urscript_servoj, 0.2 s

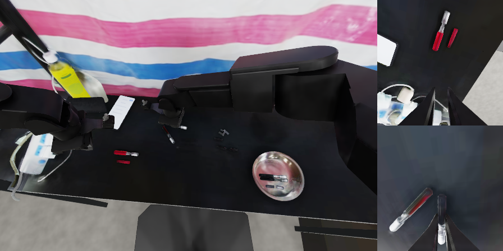R joints -63 0 105 -62 -69 5 65, 533 74 15, 0 1 -100, 97 -26 0, 9. L joints 72 -66 -106 111 58 -23 -61, 409 302 121, 0 0 -100, -97 -23 0, 17. Torso joints 60. Base. Camera 219 23 556, 50 0 -87, -1 -100 0
servoj([-1.1060, -0.0033, 1.8320, -1.0771, -1.2108, 0.0862, 1.1348]) # right
rq_move(232) # right
servoj([1.2636, -1.1550, -1.8489, 1.9453, 1.0083, -0.4021, -1.0655]) # left
rq_move(212) # left
set_torso([0.060])
set_base([0.000, 0.000, 0.0000])

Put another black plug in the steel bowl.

servoj([-1.1119, 0.0042, 1.8221, -1.1081, -1.2169, 0.0688, 1.1737]) # right
rq_move(255) # right
rq_move(211) # left
set_base([0.000, 0.000, 0.0004])
